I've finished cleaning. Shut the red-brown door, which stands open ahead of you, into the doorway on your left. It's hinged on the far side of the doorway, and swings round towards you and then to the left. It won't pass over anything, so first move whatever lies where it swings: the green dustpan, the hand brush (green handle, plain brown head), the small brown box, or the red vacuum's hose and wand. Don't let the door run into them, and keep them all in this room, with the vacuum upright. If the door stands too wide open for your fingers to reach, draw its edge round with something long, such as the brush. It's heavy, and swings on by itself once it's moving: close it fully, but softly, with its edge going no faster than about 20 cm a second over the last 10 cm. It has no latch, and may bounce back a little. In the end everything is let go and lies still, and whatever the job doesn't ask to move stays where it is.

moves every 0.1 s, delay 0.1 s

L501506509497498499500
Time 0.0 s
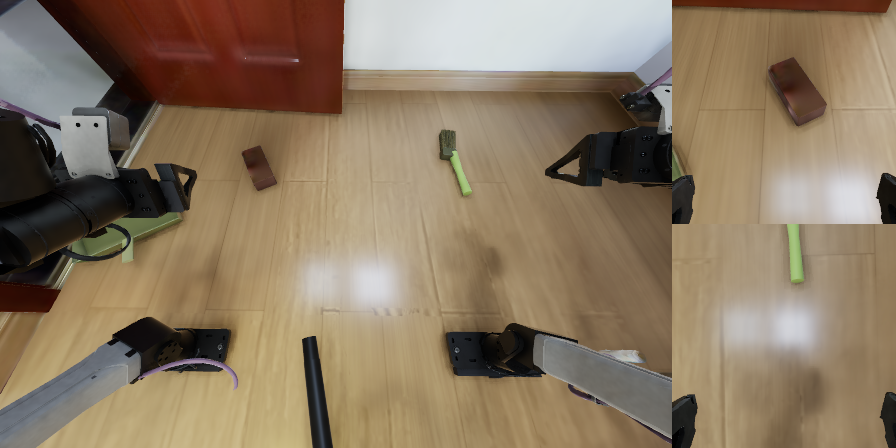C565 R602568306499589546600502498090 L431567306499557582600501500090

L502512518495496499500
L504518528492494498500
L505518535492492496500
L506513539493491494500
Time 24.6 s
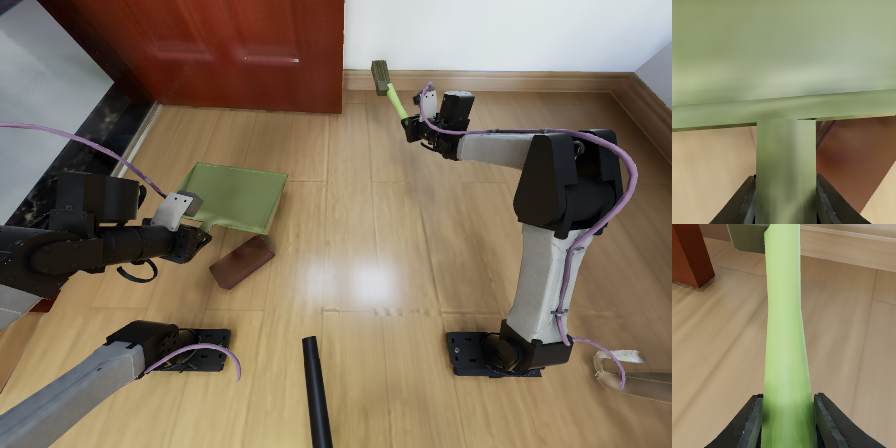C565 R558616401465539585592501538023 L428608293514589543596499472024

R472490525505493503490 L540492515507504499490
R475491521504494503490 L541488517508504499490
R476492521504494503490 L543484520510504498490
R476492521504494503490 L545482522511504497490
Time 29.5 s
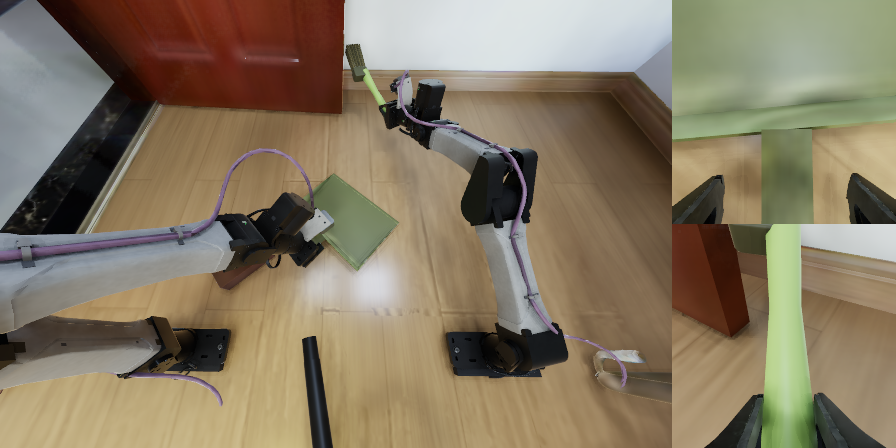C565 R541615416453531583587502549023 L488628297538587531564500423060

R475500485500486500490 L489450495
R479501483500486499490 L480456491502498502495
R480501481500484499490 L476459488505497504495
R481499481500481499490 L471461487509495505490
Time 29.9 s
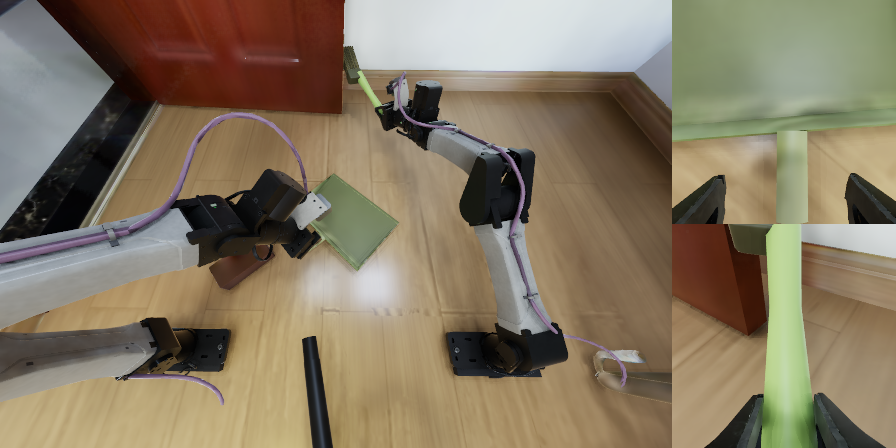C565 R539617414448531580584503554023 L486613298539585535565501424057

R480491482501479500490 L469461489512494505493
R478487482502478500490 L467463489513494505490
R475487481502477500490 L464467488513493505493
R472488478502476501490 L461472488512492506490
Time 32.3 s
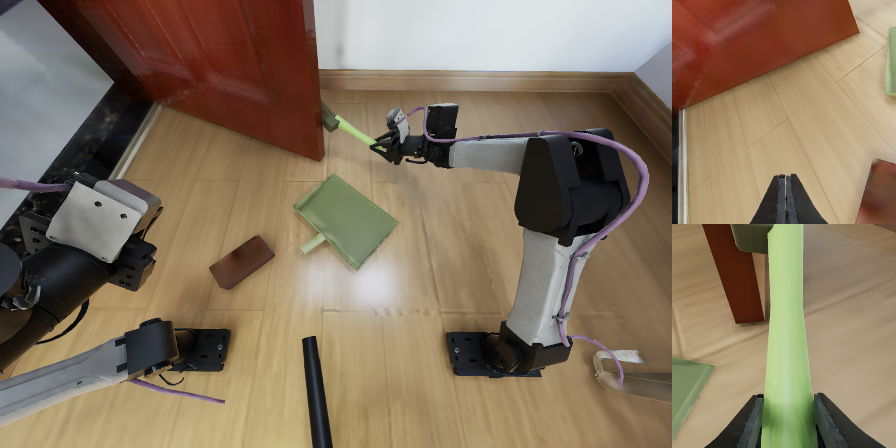C565 R529617372416536541546506589023 L439563285506546589577554467000

R471479458503499501490 L495496499
R474480460502501500490 L496497499
R476483462 L497497499
R478485463501503499490 L498498499
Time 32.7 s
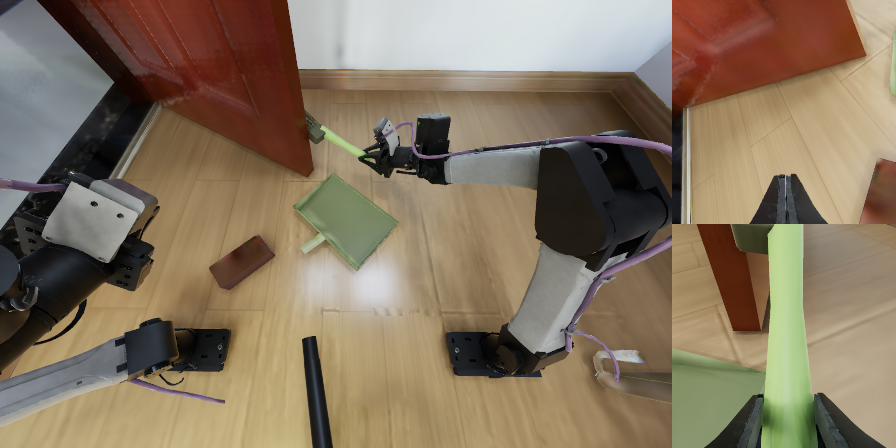C565 R519614358416536540544504590023 L438563285505545589578554468000

R477485464501503499490
R476486464501504499490
R476487465501504499490
R476488465501504499490
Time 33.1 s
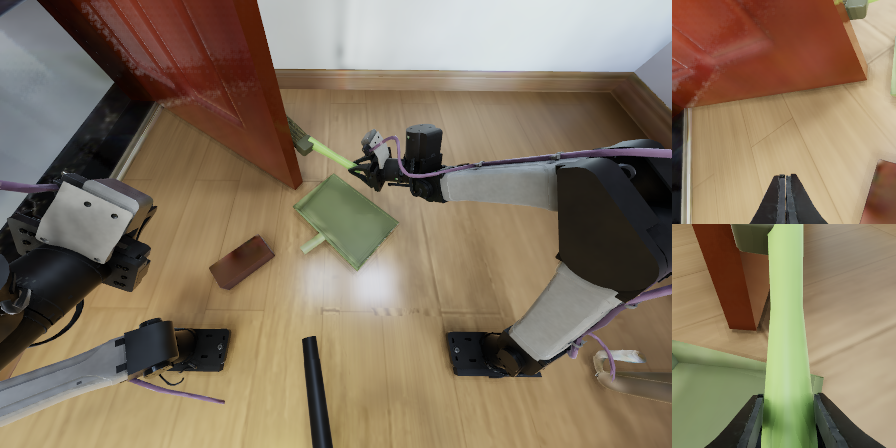C565 R511612346417539541545503589023 L438562285505545589578554469000

R476488466501504500490
R477488467500504500490
R475488467500504500490
R474488467500505499490
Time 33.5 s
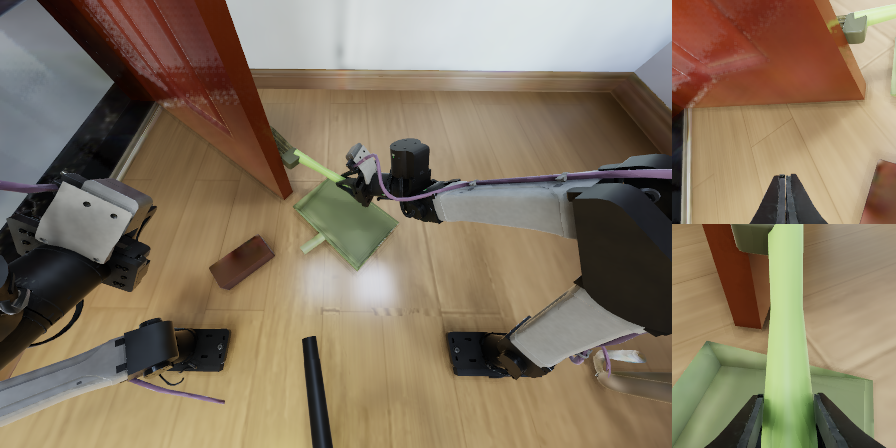C565 R502611333419541542547503588023 L438562285505545589578554469000

R473489466500504499490
R472489465500503500490
R471490463500502500490
R470491463499502499490
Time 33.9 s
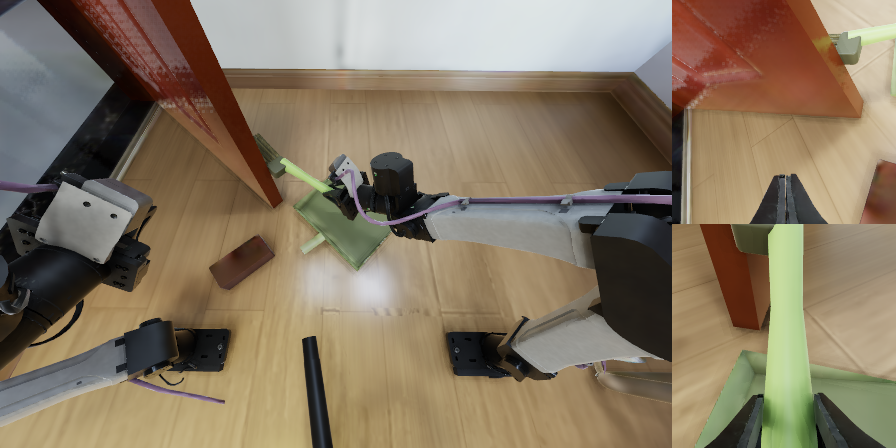C565 R493610324422543545551501586023 L438562285505545589578554469000

R468490462
R467491462499501499490
R467490463
R465489464499501499490
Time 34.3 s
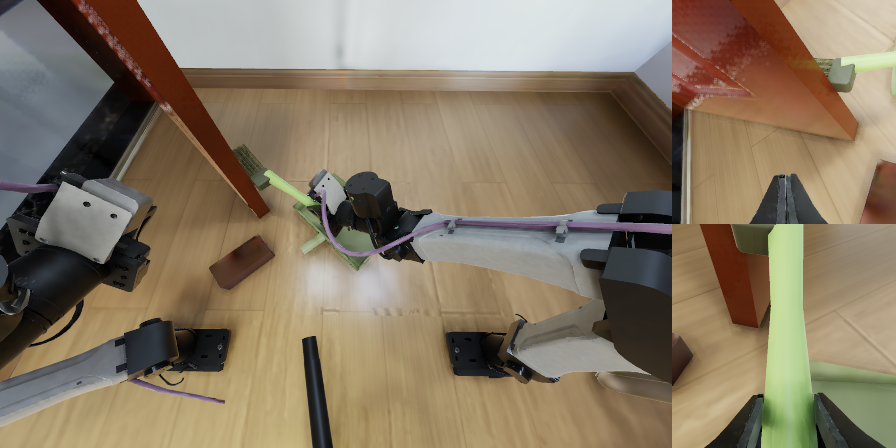C565 R484610313424545547553500585023 L438562285505545589578554469000

R463487465499500499490
R463489466498500499490
R461492466498500499490
R460496467
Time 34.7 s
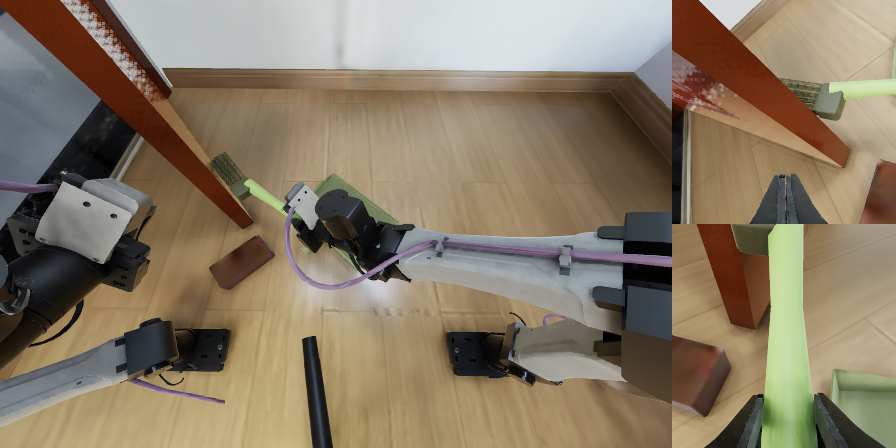C565 R474606305426546549555500584023 L438562285505545589578554469000

R462500468498500498490
R472501476
R476500479498499498490
R479501483
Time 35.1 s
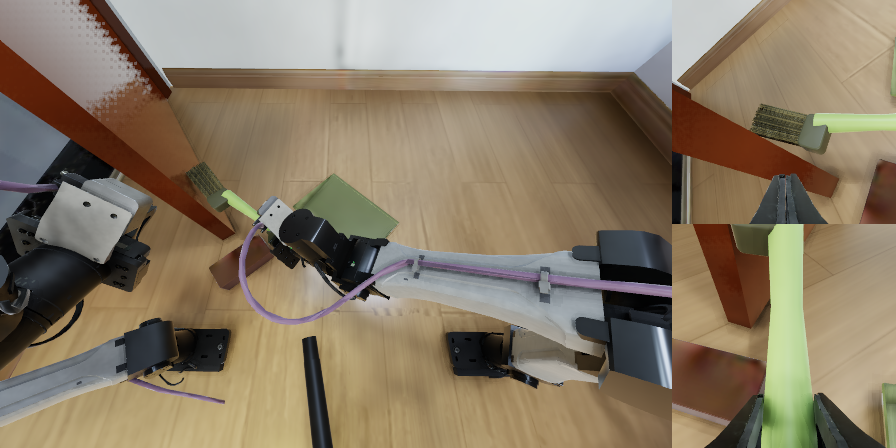C565 R463605296426547547554500584023 L438562285505545589578554469000

R480502486499501498490
R485504490499503497490
R489505493499504497490
R492505496499504497490
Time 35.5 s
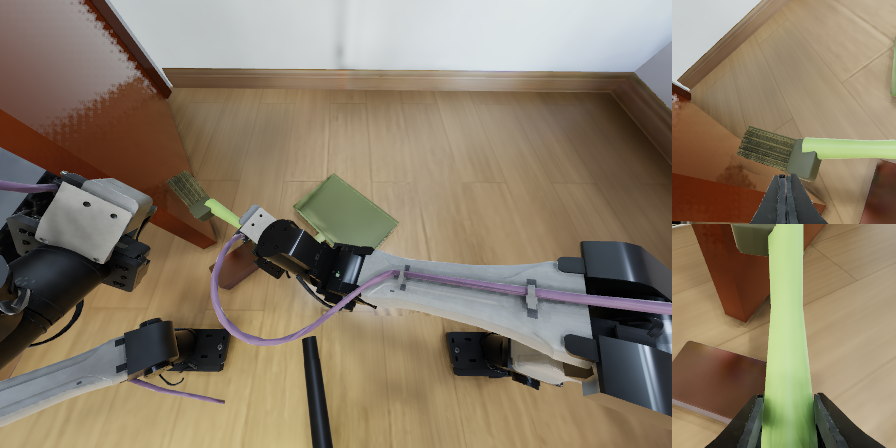C565 R458604291425548546552501585023 L438562285505545589578554469000

R493504497500503497490
R493504496500503498490
R492504495500503498490
R491504495500503498490
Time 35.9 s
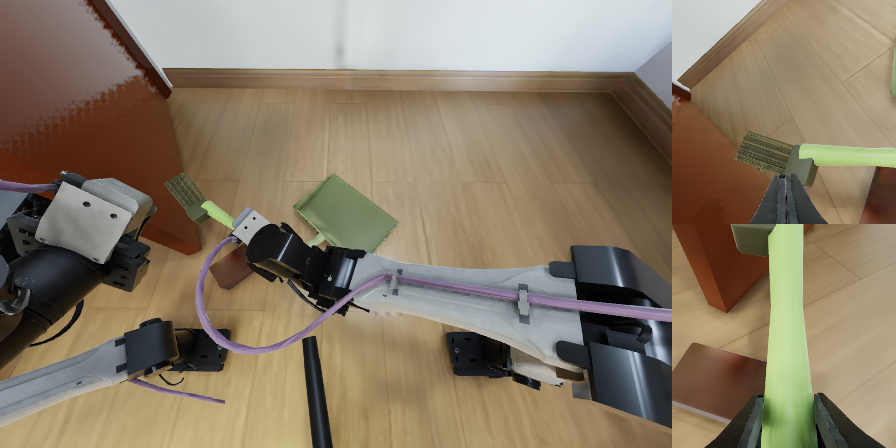C565 R456604290426549547553501584023 L438562285505545589578554469000

R493503497500502498490
R497503499
R499503501500503498490
R499503501
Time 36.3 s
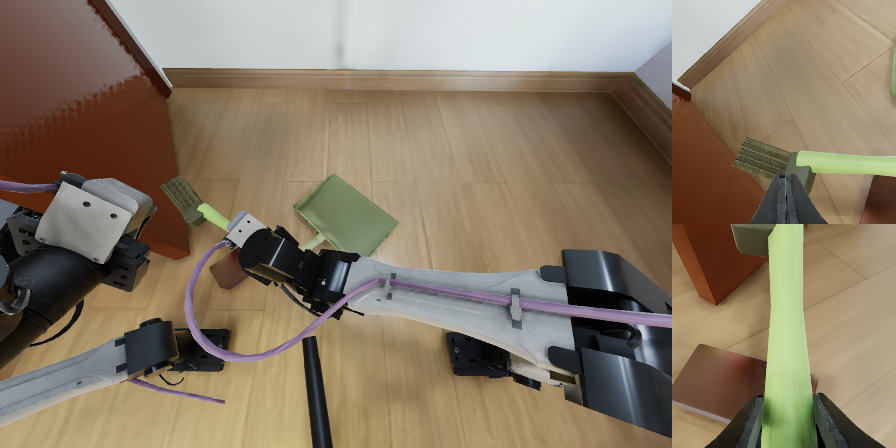C565 R454605289426549546553500584023 L438562285505545589578554469000

R499503501
R498502501
R499502500
R499502500
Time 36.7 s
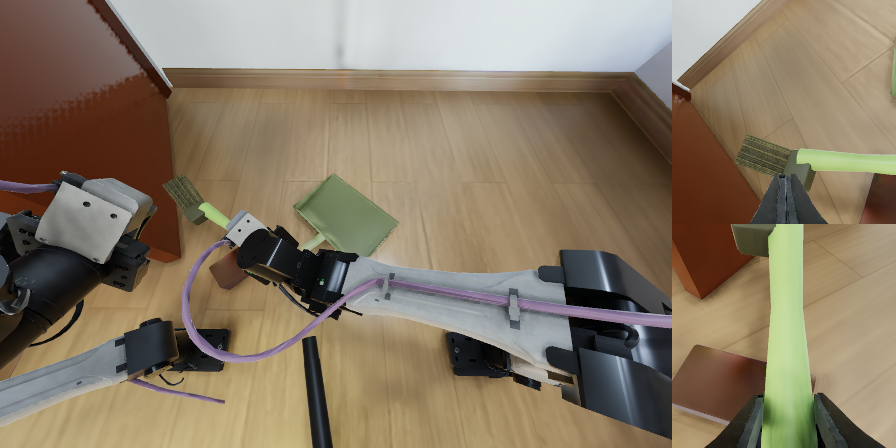C565 R454605289428550548555500583023 L438562285505545589578554469000

R500502500
hold
hold
hold
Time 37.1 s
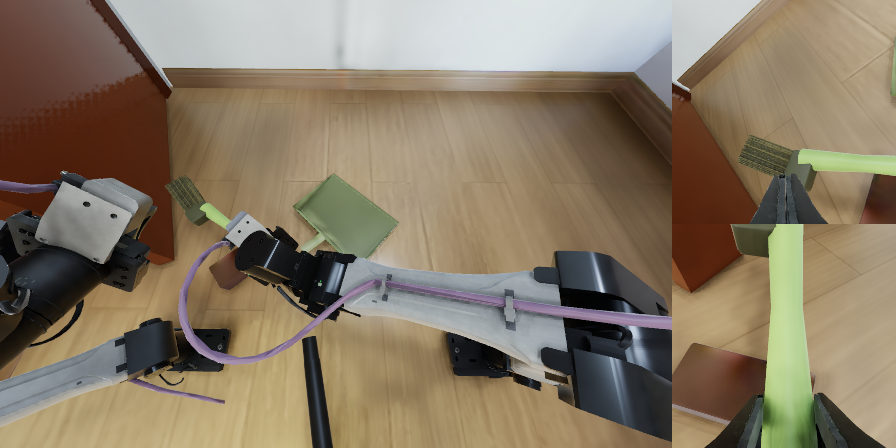C565 R454606289428550548556499583023 L438562285505545589578554469000

hold
hold
hold
hold
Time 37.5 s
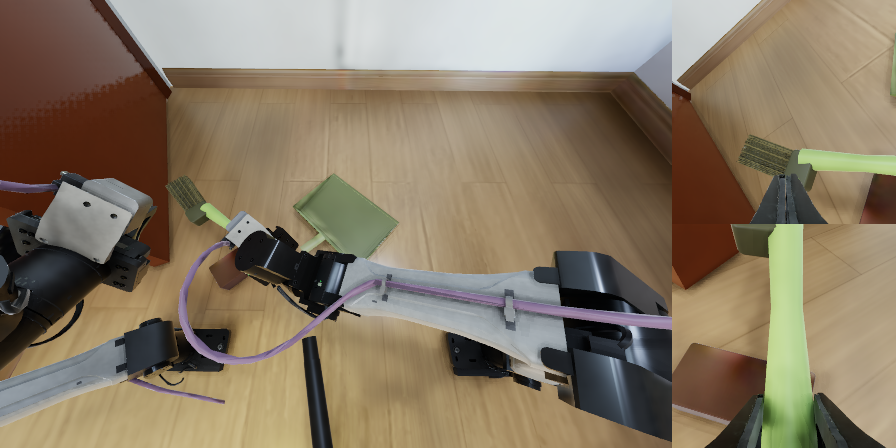C565 R454606289428550549556499583023 L438562285505545589578554469000

hold
hold
hold
hold
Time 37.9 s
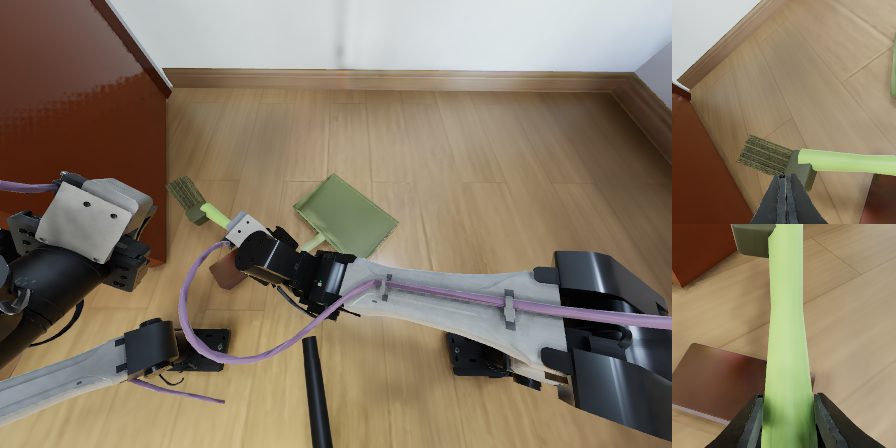C565 R454606289428550549556499583023 L438562285505545589578554469000

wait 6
R511501503500501500490 L490500504501494501500
R521502507499503500490 L480499509502487501500
R535505511499506500490 L469499513503480502500
R544501514499508500490 L461499517504475503500
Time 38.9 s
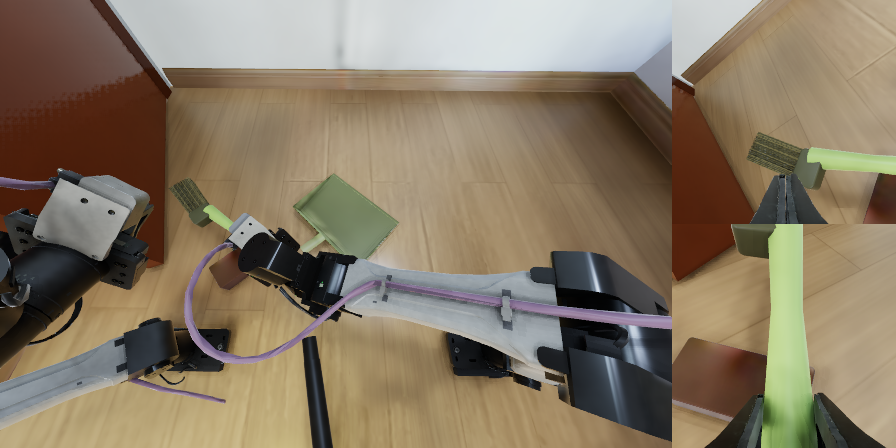C565 R456609289430552548556499583023 L435562286500544590580554473000

R548491520500509503490 L459499518505473504500
R546483522501510505490 L459501519505472504500
R546483522502511506490 L460501519505473505500
R546487520501510505490 L460500519505473505500
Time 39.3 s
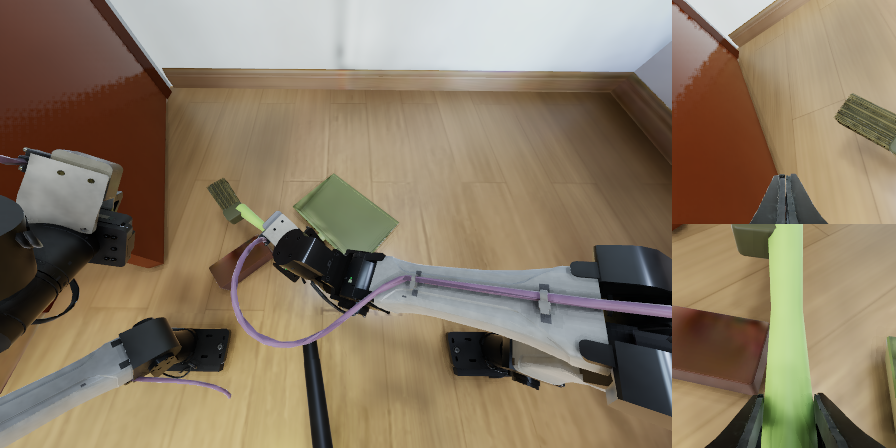C565 R471611294435555553563499578023 L421562293471541587583556502000

R547492519501510503490 L460499519505473505500
R548494519501510503490 L460499518505473504500
R547494518501510503490 L460499516505473504500
R547494517501510503490 L460499514505473505500
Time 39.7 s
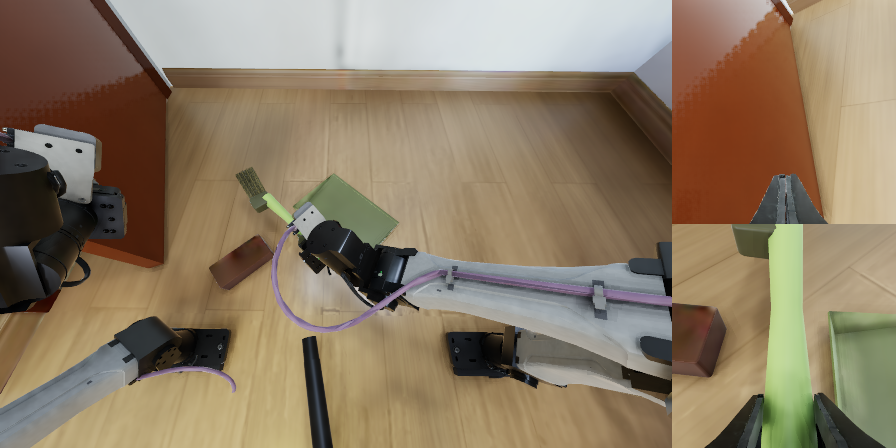C565 R483612298439555557569500573023 L410562298449537578578558524000

R547494518501510503490 L459499509505474504500
R548495518501510502490 L458499505506473503500
R548496517501510502490 L456499499506475501500
R548498516501509502490 L454498495507477498500
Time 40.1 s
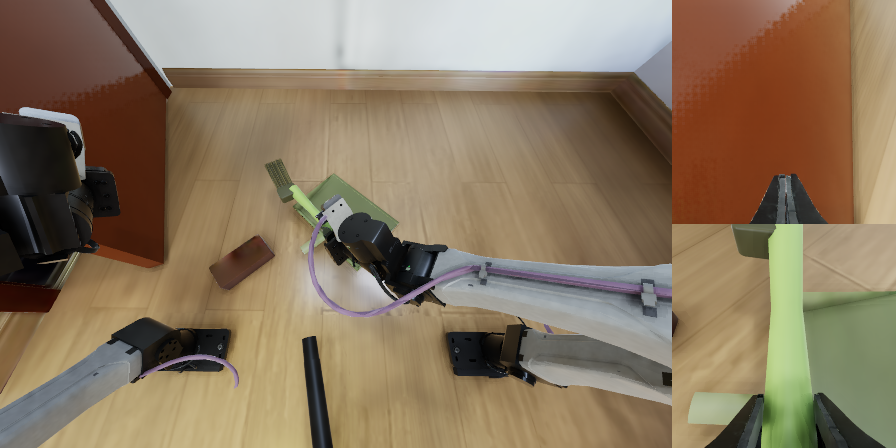C565 R499613304446555563576500565023 L396563302427533560565560546000

R547499515501509502490 L458498491507481497500
R547500514500508502490 L465500491506485497500
R545499513500507501490 L476502494504490497500
R545499512500507501490 L480503495503492498500
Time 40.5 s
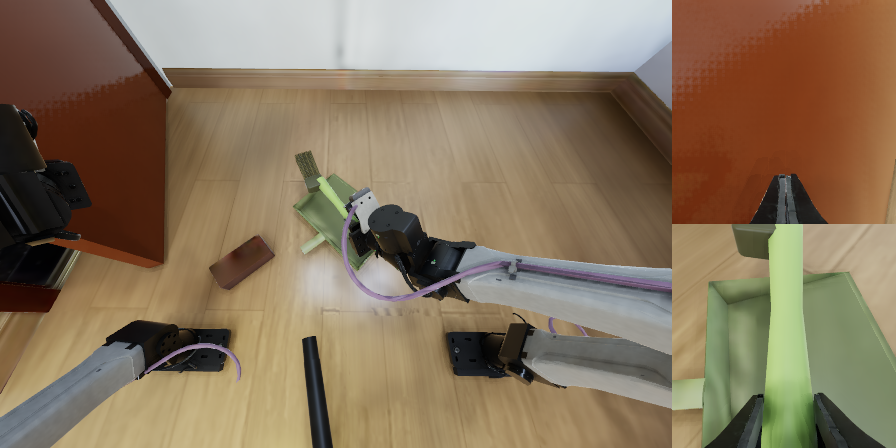C565 R512614309453556568582500557023 L384561300418532547557555561000

R544500511500506501490 L483504495502493498500
R544503510500506500490 L483504495502493498500
R544504509500505500490 L481505495502492498500
R544504509501505500490 L478505493501490499500
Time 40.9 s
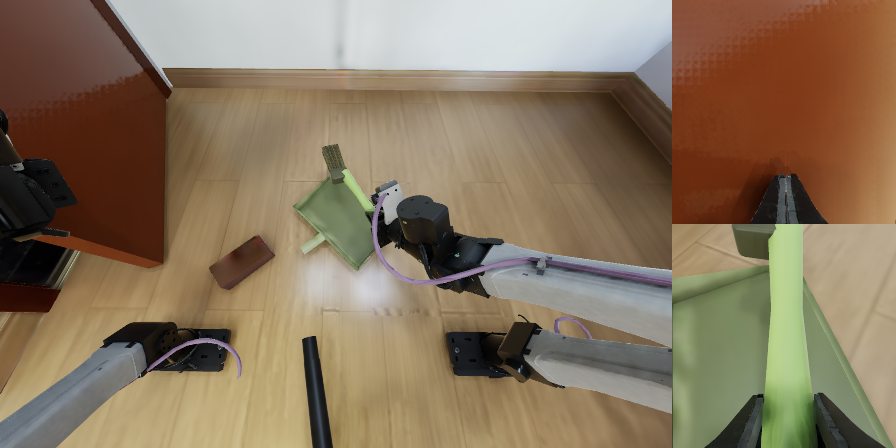C565 R526615314460557572588502548023 L379561299416532543554551567000

R543503509501505500490 L473504490501488499500
R542502509501504500490 L471505490501487499500
R541502509501504500490 L469504489502487499500
R542503509501504500490 L469504490502487499500
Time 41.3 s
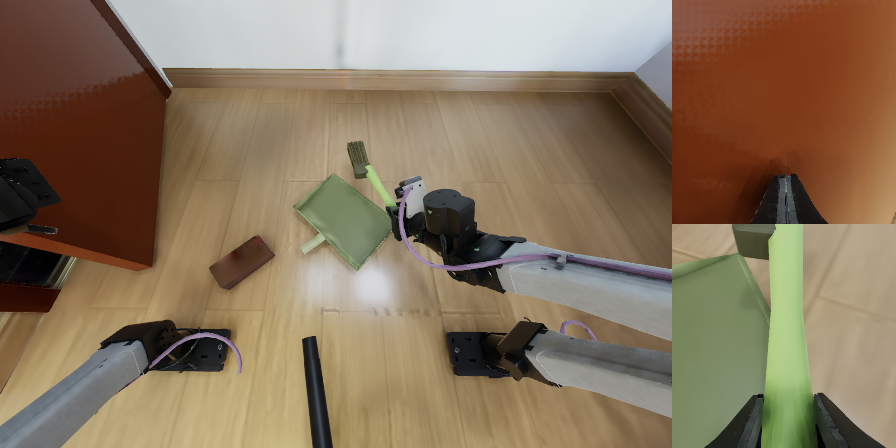C565 R540617318467558575592502539023 L371561296412533535547548574000

R541504508501504500490 L468503491503487499500
R541504508500504499490 L466503493503487499500
R540503507500503499490 L465502495504487499500
R539503507501503500490 L463500495505488499500
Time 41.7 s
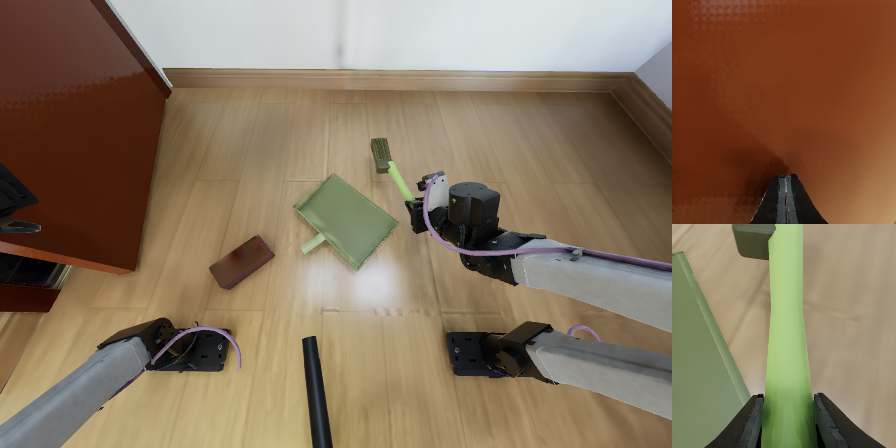C565 R554618323474559577595502530023 L361562293408534522536546581000

R538508506500503499490 L462497495506488500500
R537513505500504499490 L462496496507489500500
R531523504500504499490 L462495497507490501500
R526534502499505499490 L462495499508491501500
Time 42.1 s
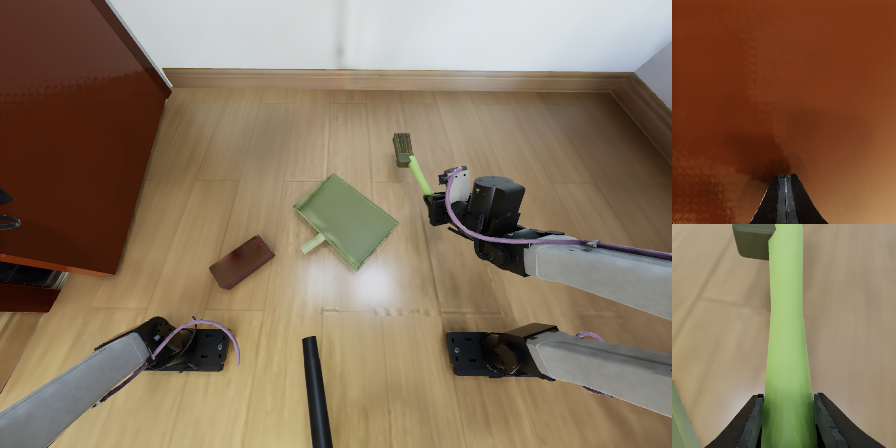C565 R568620328482558579598501521023 L349563291407535510526543587000

R517541499498505499490 L462495500508492502500
R511539499500505499490 L462494500508492502500
R506529500503504500490 L461494501507493502500
R506522500504504500490 L461494501507493502500
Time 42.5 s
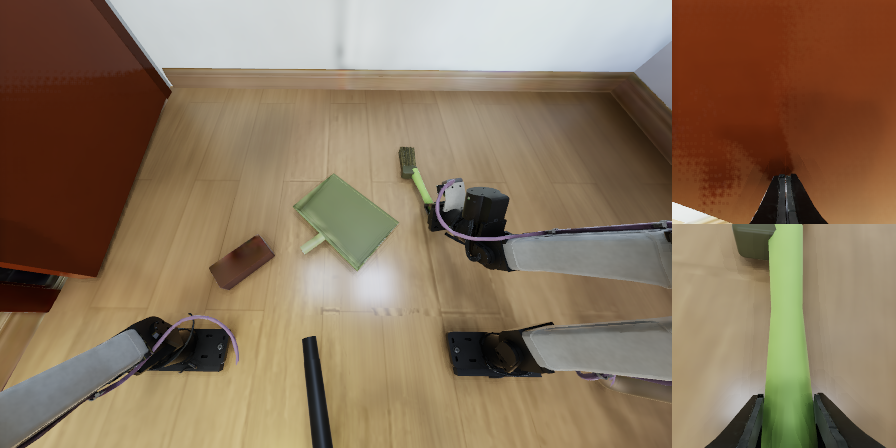C565 R572633328487562577599501517023 L337563289406534503516538591000

R506514496502504500507 L463495502507494503500
R506509493500503500500 L466495502507495503500
R506507490 L475494503506497503500
R505508489498502500538 L479494503506498503500
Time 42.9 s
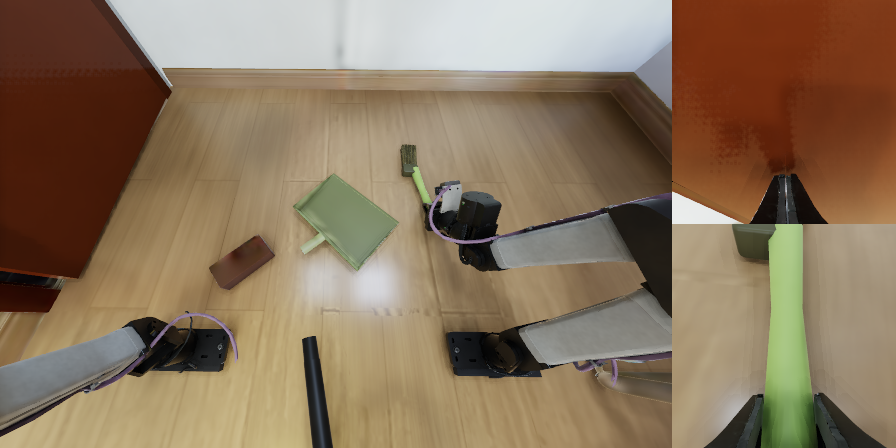C565 R573636331488558581599501514023 L325563289406534497509534593000

R505508489497501500538 L481494503505499502500
R505510488496501499523 L480496502505498502500
R504512488495501499500 L483497502504499502500
R503509492496501499500 L486498503503499501500
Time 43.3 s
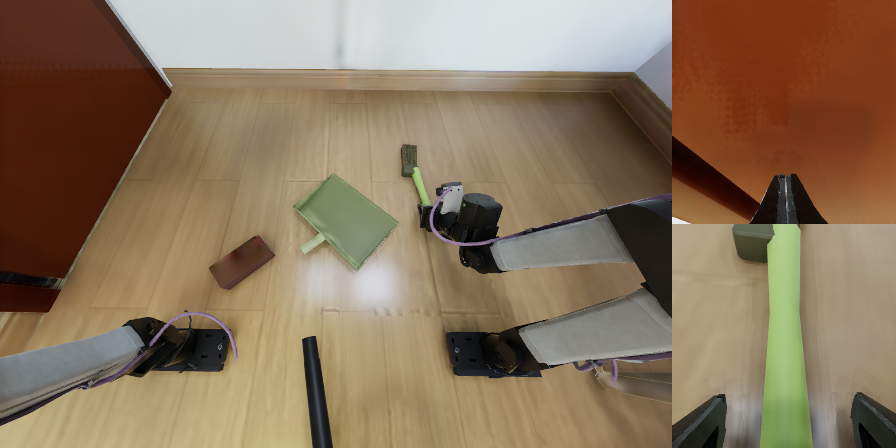C565 R574636330489557581599501513060 L322563289405532497508532595000

R502506495 L487498503503499501500
R502504497 L486497502502498501500
R501504497 L485498501502498501500
R501503498 L486499501502498501500
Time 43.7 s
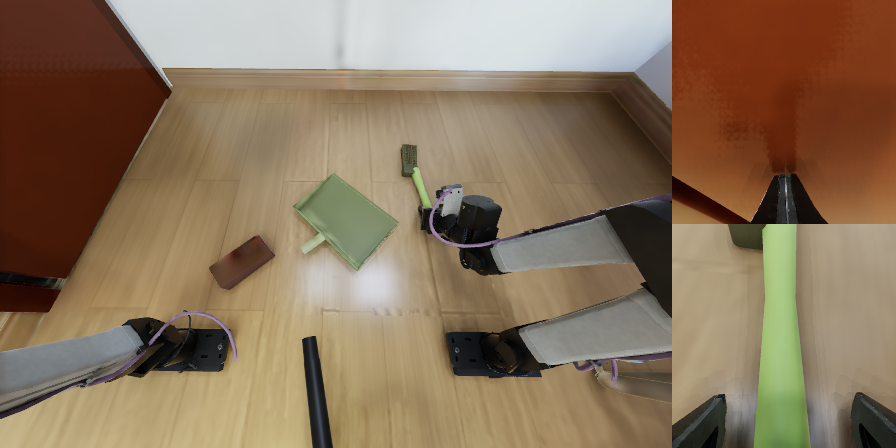C565 R574637328490559580599500513061 L319562289405532496507531595000

R500501499 L488499501503498501500
L490499501502499501500
L492499501
L492498501
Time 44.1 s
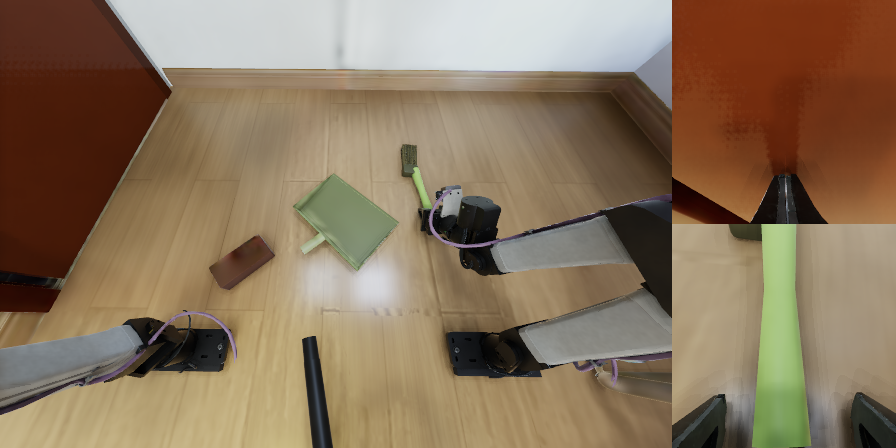C565 R574638328490560579599500512061 L318562290405532496506531595000

L492499501
R499498501 L492499501
R499498501 L492498501
L492499501
L492499501
L492499501
L492499501
L492499501
R500488499 L501496501502499501514
R501478498 L509492500502499501512
R502469497 L517490500502499501525
R502471495 L522487497502498501516
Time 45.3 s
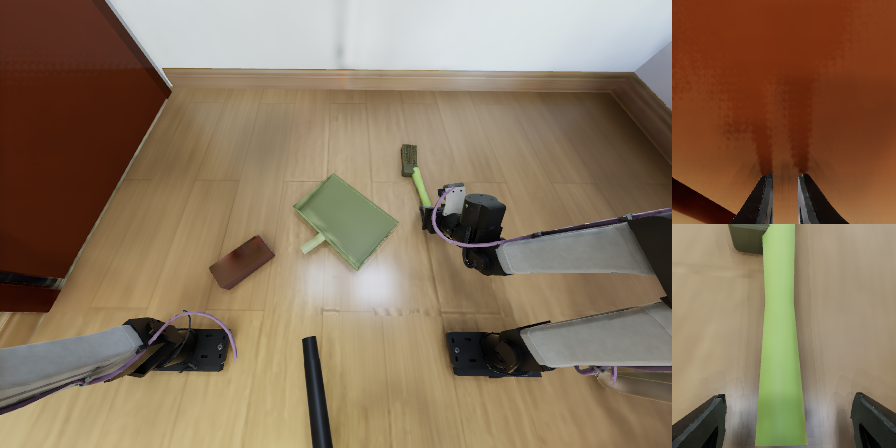C565 R574631328490557581599500512061 L319562290406533496507531595019

R503480494497499500500 L523486495502498502509
R501492495496499499500 L516491492502497501500
R500494496496499499500 L513495492501496500517
R500493498496499500500 L511500493500496499517
